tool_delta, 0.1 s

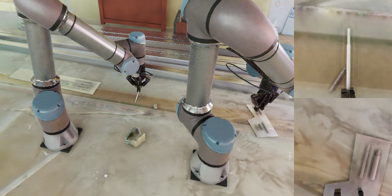R 537 721 762, 0 100 -1, 97 1 25, 24. L -49 752 950, 0 100 -1, -99 0 17, 4. Camera 795, 0 65 76, 100 0 0

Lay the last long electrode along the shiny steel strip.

R500500499500500500499 L496504500500500498496
